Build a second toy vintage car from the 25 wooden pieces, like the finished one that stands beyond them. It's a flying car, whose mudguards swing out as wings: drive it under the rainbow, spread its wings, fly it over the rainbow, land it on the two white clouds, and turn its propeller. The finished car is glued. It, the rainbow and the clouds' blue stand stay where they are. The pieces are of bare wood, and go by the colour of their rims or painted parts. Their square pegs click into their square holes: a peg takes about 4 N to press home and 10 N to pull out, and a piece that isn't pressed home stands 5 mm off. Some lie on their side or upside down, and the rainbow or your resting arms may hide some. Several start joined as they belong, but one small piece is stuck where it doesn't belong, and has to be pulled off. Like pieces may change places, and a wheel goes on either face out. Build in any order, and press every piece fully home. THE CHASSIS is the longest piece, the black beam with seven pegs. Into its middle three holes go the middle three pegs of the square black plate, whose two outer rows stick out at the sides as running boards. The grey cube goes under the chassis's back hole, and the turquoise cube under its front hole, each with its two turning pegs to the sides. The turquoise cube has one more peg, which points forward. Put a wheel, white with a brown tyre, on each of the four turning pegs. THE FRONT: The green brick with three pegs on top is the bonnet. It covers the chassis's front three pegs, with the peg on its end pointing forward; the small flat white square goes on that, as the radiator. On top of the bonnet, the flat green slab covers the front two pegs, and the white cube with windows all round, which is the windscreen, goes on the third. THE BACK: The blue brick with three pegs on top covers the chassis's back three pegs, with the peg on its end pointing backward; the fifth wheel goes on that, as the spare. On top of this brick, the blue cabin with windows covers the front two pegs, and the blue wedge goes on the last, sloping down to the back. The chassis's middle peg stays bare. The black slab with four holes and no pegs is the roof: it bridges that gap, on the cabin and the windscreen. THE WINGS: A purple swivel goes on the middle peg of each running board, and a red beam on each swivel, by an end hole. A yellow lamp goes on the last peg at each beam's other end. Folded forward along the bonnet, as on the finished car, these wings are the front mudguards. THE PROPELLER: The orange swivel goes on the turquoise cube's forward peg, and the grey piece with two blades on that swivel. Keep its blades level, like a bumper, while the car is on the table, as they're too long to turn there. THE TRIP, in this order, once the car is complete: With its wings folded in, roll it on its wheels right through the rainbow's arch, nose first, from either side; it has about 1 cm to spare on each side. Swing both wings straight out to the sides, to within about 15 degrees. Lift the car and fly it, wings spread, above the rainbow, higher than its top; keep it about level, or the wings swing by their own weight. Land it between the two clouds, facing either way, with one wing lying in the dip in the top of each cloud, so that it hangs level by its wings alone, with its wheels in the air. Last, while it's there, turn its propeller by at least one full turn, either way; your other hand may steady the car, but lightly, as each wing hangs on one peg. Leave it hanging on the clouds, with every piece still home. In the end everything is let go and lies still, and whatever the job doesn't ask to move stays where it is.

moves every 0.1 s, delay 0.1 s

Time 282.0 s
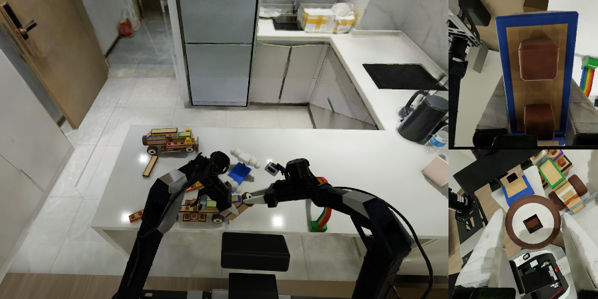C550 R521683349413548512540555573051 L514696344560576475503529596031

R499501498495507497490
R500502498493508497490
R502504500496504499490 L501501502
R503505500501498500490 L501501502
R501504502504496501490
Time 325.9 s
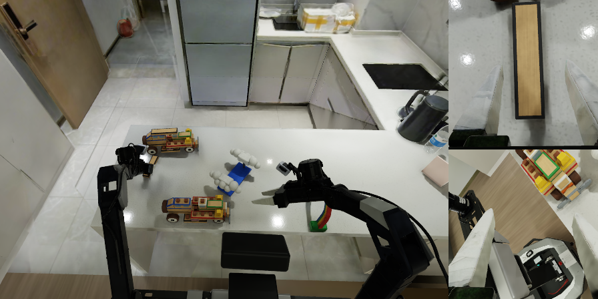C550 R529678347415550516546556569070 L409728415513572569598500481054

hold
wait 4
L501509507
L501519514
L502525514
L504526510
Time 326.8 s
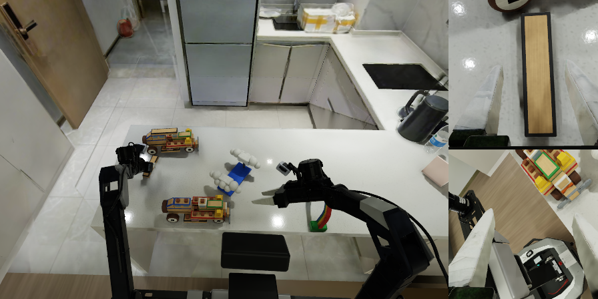C550 R529678347415550516546556569070 L408730419513570570598501481054

L504514506
L503505502
L502501501
hold
L502500500
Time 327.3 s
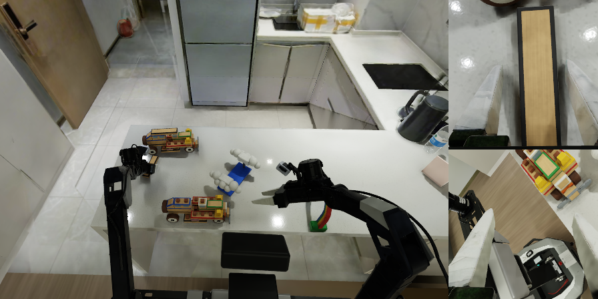C550 R529678347415550516546556569070 L409736421514570570598500480054

L502501499
L502502499
L502501500
L502501499
L502502499
L502501499
L502501499
L502502499
L502501499
L502501500
L502501500
L502501499
L502502499
L502502499
L502501499
L502501499
L502502499
L502501499
L502501499
L502501499
L502502500499500500460
L502502500500500500460
L502502500500500500461
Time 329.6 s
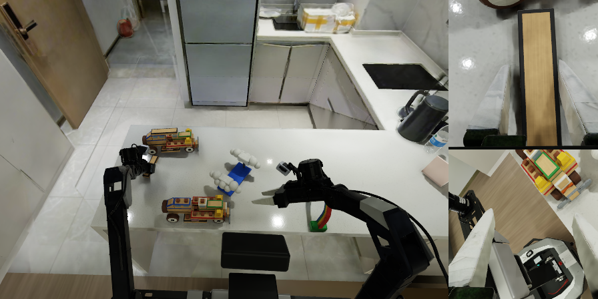C550 R529678347415550516546556569070 L409735422514570570598500480035

L502502500499500500470
L502502499499500500470
L502502499499500500470
L502492499
L502482499
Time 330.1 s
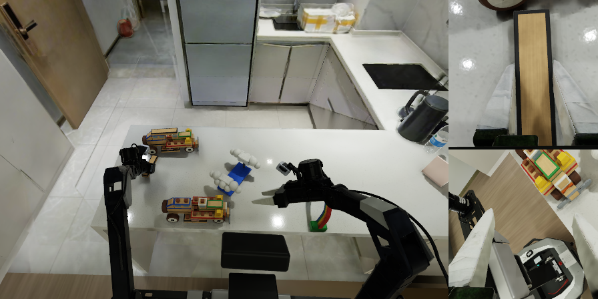C550 R529678347415550516546556569070 L409735422514570570598500480031

L502475500
L501470502
L502480502
L502492501
L502500499
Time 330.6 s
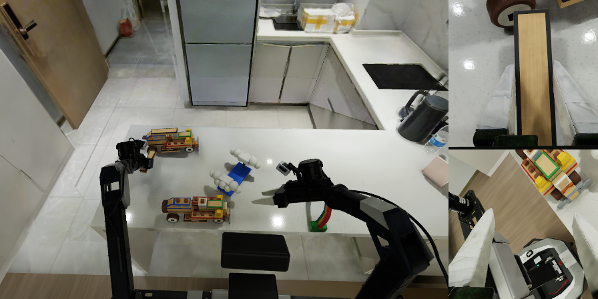C550 R529678347415550516546556569070 L409726422514570570598500480031

L502503498
L502503499
L502502499
L502502499
L502502499
L502502499
L502502499
L502502499
L501501499
L500501500
hold
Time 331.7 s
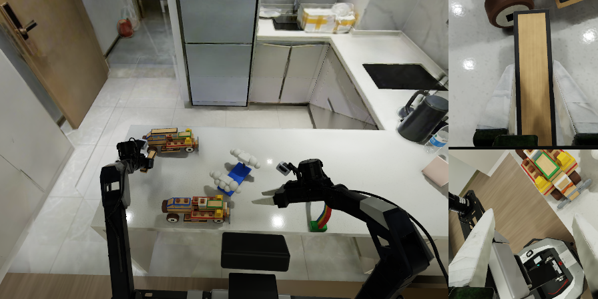C550 R529678347415550516546556569070 L409725422514570570598500480031

hold
L510493490500506500490
L520485481500512500490
L533473468500519499490
L542465461501525499490
L548463453501528499490
L550467450500529499490
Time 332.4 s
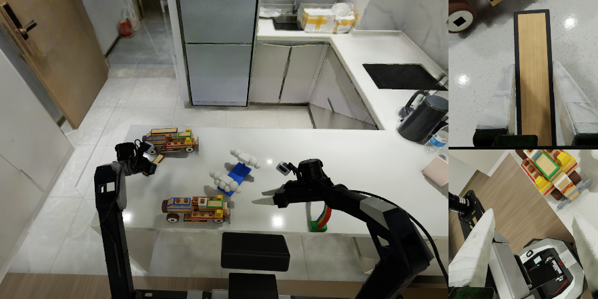C550 R529678347415550516546556569070 L423716408534570562587501451031

L551470448499529499490
L551471448499530499490
L552473447499531499490
L552475447499530499490
L552478447499530499490
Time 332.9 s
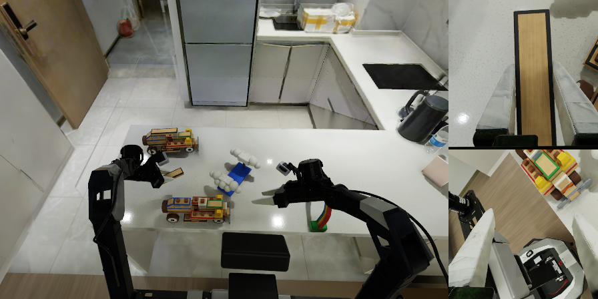C550 R529678347415550516546556569070 L445704384560570538553501415031

L552480448499531499490
L546486454499527499490
L540489461499523499490
L524502477499514499490
L512512490499506499490
